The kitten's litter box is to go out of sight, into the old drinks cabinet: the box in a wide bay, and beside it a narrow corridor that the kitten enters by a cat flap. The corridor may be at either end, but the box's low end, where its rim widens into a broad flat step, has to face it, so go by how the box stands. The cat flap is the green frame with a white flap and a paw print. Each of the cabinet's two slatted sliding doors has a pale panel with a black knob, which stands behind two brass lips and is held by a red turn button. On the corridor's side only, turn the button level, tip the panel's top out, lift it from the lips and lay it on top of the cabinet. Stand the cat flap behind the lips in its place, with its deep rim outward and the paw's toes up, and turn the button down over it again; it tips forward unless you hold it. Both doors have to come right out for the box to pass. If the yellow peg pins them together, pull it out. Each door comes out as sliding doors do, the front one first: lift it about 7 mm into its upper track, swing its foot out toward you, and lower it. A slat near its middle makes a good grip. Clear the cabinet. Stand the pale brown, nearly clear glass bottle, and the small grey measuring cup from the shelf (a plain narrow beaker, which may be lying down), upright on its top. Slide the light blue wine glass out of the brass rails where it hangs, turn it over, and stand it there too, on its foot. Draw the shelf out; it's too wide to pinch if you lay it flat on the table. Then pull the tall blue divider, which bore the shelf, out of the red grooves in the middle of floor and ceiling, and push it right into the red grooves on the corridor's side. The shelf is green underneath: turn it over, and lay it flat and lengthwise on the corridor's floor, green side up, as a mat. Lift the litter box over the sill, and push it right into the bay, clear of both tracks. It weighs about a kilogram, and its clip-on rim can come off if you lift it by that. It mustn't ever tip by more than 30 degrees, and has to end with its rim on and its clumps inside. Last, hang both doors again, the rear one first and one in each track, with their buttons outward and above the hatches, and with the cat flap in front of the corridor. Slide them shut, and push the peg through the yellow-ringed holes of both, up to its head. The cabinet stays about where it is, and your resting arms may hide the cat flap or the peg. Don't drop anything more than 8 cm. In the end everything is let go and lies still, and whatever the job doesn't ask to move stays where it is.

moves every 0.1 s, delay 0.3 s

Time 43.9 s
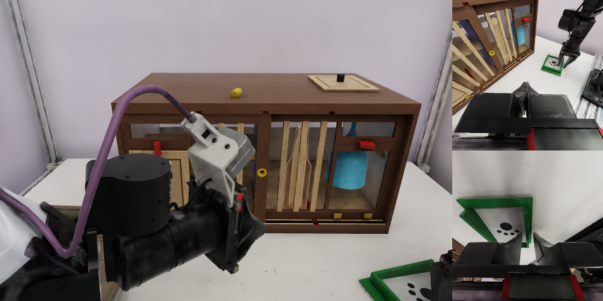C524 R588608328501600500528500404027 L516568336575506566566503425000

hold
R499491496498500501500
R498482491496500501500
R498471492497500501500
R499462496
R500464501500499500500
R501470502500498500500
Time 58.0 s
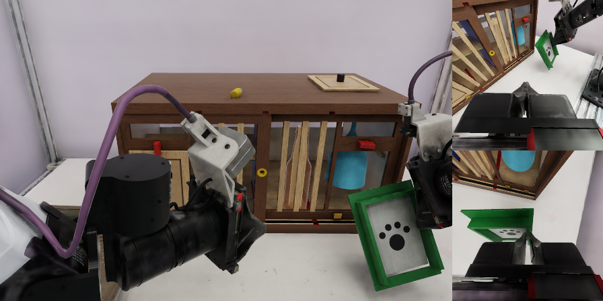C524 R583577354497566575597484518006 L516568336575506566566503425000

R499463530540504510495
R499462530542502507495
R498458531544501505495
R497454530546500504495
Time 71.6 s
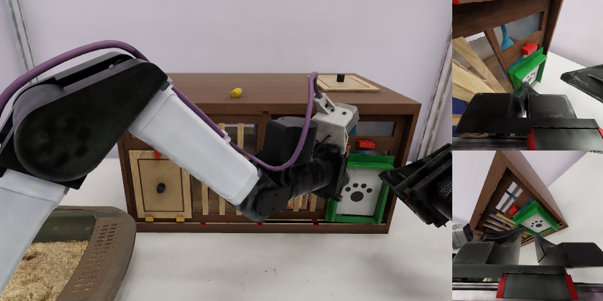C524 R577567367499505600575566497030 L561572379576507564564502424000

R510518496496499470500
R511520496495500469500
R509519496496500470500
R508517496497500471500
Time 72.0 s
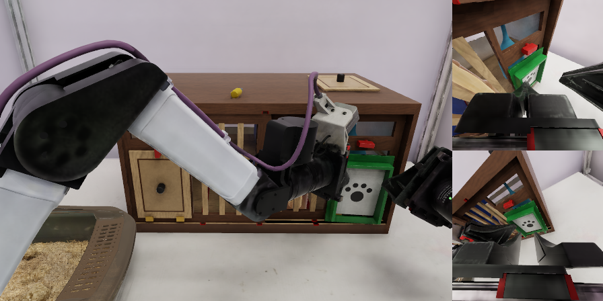C524 R579569367499506600591542498030 L561572379576507564564502424000

R507517504497500475500
R507515510498500480500
R505513514499500485500
R504507512500500490500
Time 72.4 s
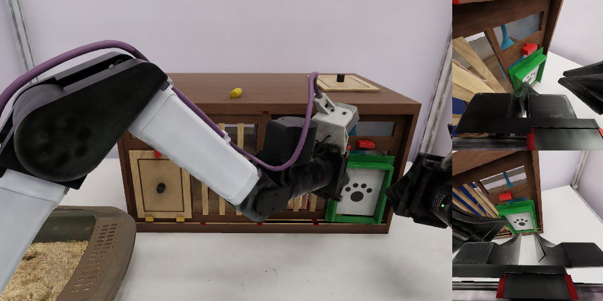C524 R580571367500508600599515499030 L561572379576507564564502424000

R503497511502500495500
R502486512506500499500
R501489513504501501500
R501497511
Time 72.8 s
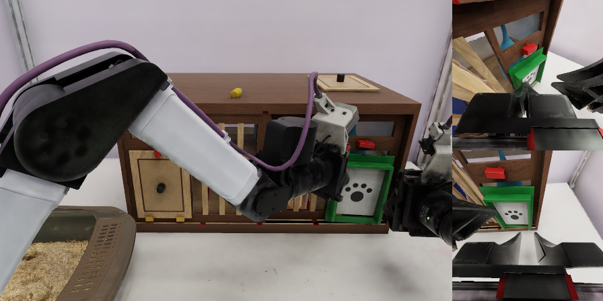C524 R581579369501516599600499499030 L561572379576507564564502424000

R502499510
R502498510501501502500
R502497508
R503494506
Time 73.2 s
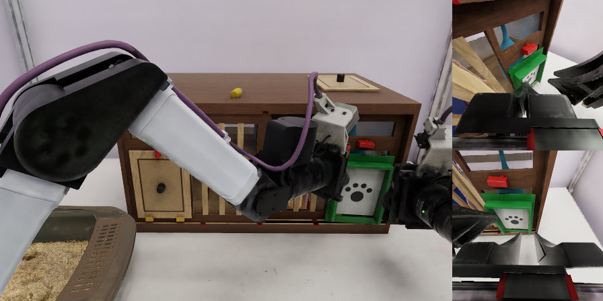C524 R581578373501514599600498500030 L561572379576507564564502424000

R503494504
R503496502
R502496502
R502497502
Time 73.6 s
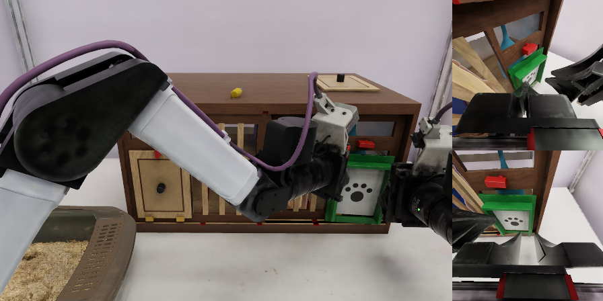C524 R581579374501514599600498500030 L561572379576506564564502424000

R502497502
R501498501
hold
hold
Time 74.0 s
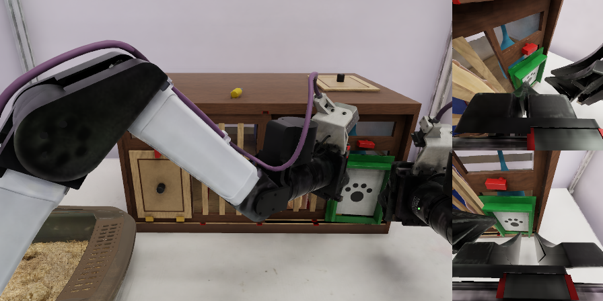C524 R581578375501513599600498499030 L561572379576506564564502424000

hold
R499499506
R500497513502499500500
R500498518
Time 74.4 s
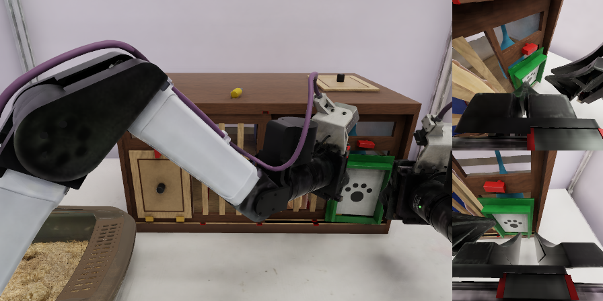C524 R582577375501513599600499499030 L561572379576506564564502424000

R500500519501500500500
R500501517
R500500517500500500500
R501500511
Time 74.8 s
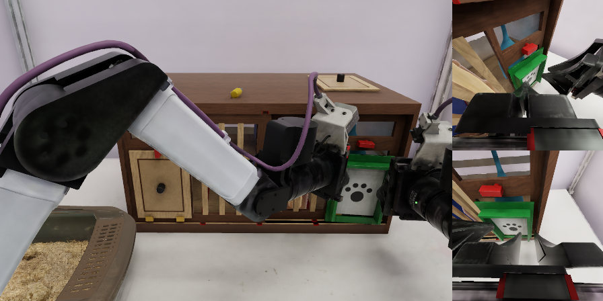C524 R582578379502513599600499499030 L561572379576506564564502424000

R500500505
hold
hold
hold
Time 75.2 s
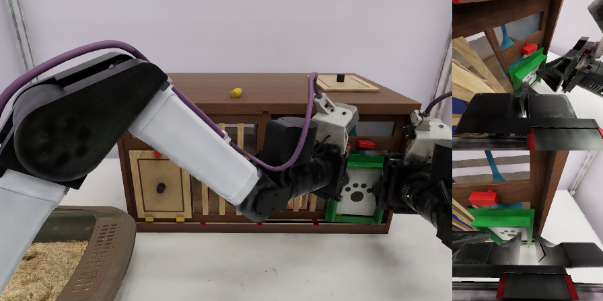C524 R582578384502513599600500498030 L561572379576506564564502424000

hold
R499500500500499500470
R499500500500500500470
R499500500500500500481
R500501499500500499495
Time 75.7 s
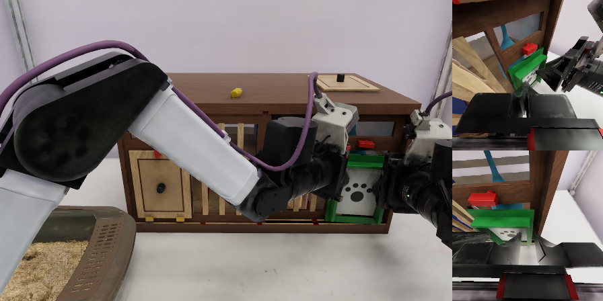C524 R582578384502513599600500498025 L561572379576506564564502424000

R501502499500500499495
R501502499500500499495
R500502499 L498499492500499500500
R500502499 L498498484500499499500
L495497473
L494494462
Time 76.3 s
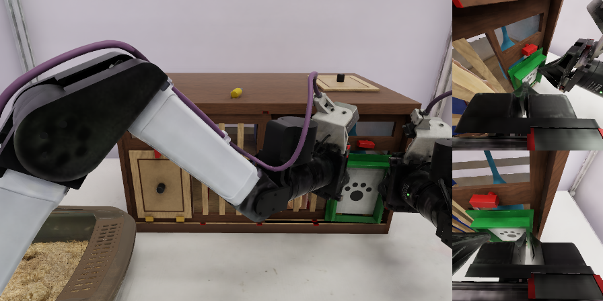C524 R582578384502513599600500498006 L561572379576506565565502424000

L489486454501503498500
L493471444502508495500
L505461449504512491500
L512460453503513491500
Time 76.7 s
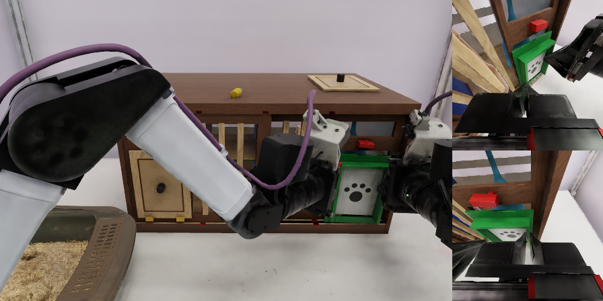C524 R582578384501513599600500499006 L553580377569512571572504430000

L514466459503513491500
R500490497506499499495 L515477462501513494500
R500481495512497499495 L517478467501513494500
R500480496512497499495 L522476470501514494500
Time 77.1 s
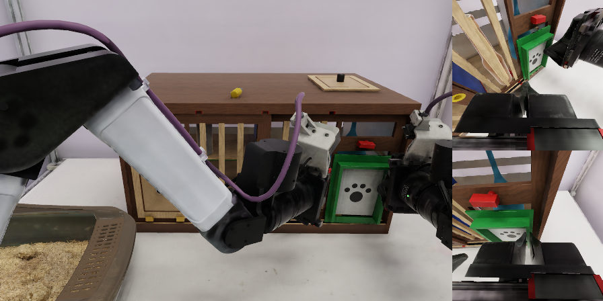C524 R582578384501513599600500499006 L547578370567511573573505432000

R500476494515497500495 L523475470501514493500
R500476493516498500495 L523475470501514494500
R499480493514498500495 L523476470501514494500
R499485493512499500495 L521477473501514494500
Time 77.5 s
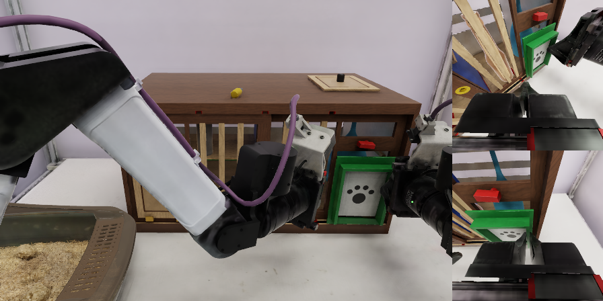C524 R583577382500508600600498500006 L545578369566511574574505433000

R499484494511499501495 L516485480500512496500
R499486492510499501495 L510495488499509498500
R499488493508499501495 L507504493498506500500
R499488494507499501495 L504507496498504501500
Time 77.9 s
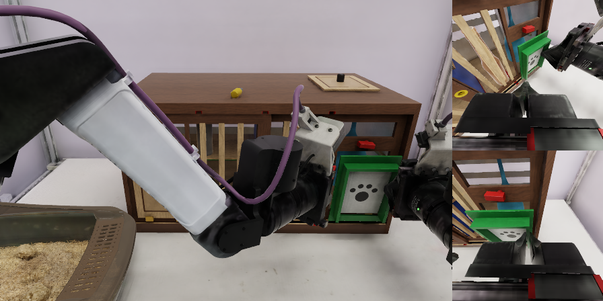C524 R583575379500499600600497500006 L549572364571507571570504429000

R499488494506499501495 L502506498
R499490493504499501495 L501506499
R499491495503499501495 L499506501
R498489498504499501495 L499506502
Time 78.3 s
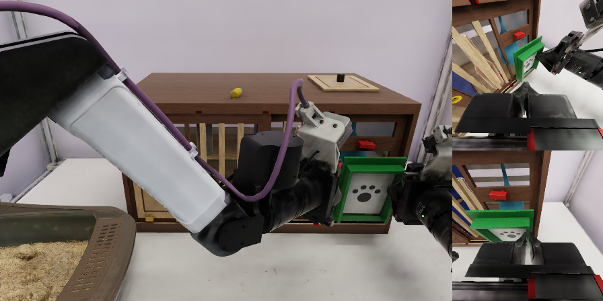C524 R583574376500494600600497500006 L551570361575505566566503425000

R498489500503499501495 L499506502
R498492501 L498506502
R499493501 L498506502
R498494501 L499506502
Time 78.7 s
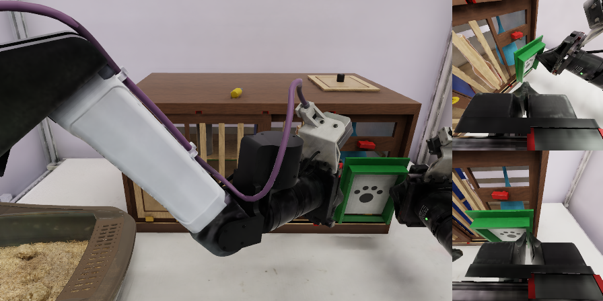C524 R583574374500493600600497500006 L551570361576505565565502424000

R498496501 L499505502
R499497501 L499504502
R499498501 L499504502
L499503502
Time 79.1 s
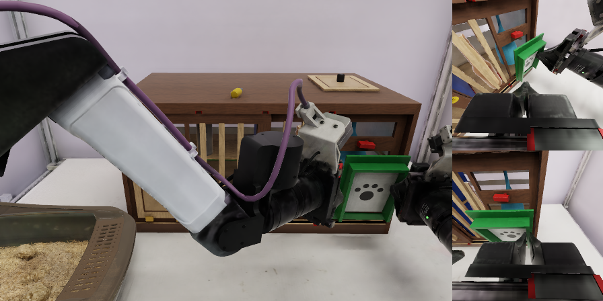C524 R583573374500492600600498500006 L551571361576506565565502424000

L499502502
L499502502
hold
hold
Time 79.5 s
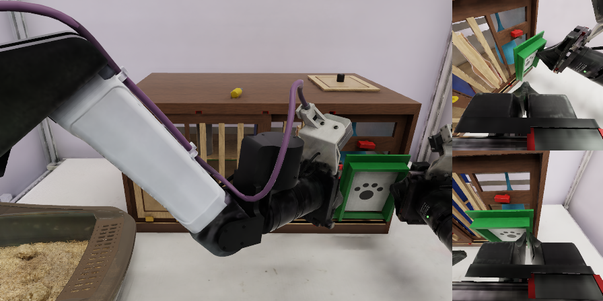C524 R583572374499491600600498501006 L551571360576507565565502424000

hold
hold
hold
hold
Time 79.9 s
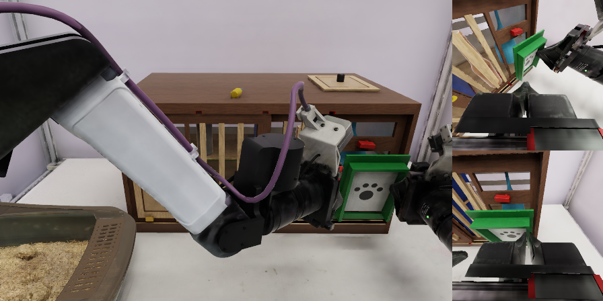C524 R583572374499491600600498501006 L551572361576507565565502424000

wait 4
R500500505
R500500509
R500497512
R499496512
R500496511
R500499510
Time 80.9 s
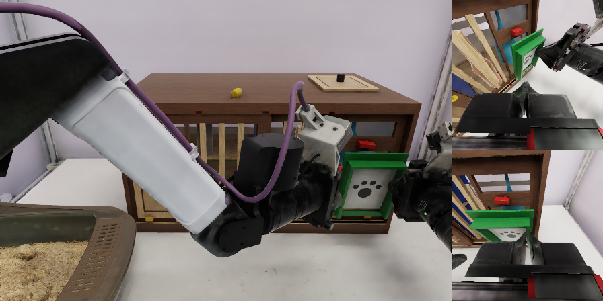C524 R582572376499491600600498501006 L551572361576507565565502424000

R500503509
R500506509
R501505506 L510500508
R501503503 L519501517
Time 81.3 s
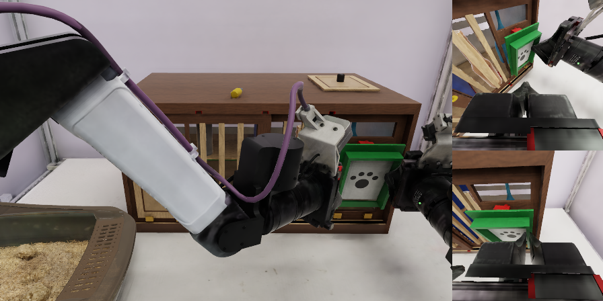C524 R582569380499489599600498501006 L551572361576507565565502424000

R501503501 L526498524
R502504501 L528494526
R502508501 L518493516
R502509501 L511493506
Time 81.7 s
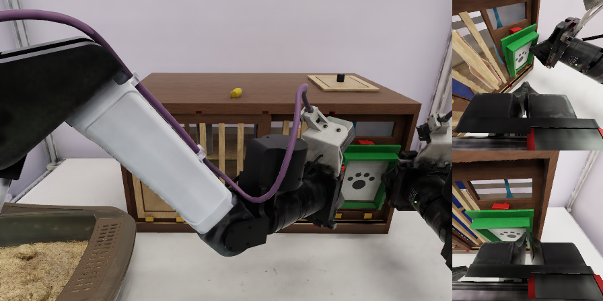C524 R582571382498491600600498502006 L554573363575507565566502424000

R502512500498501500495 L506497499
R502513499496501500495 L505498498
R502516498494501499495 L505496498
R502519501489501499495 L505495498
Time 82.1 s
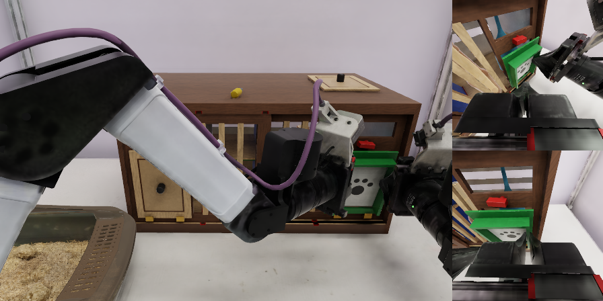C524 R582574382498493600600498502006 L558572369574506567567502426000

R501521503484501499495 L505495499
R501518504484501499495 L504495499
R501516504486501498495 L503497499
R502514503489501498495
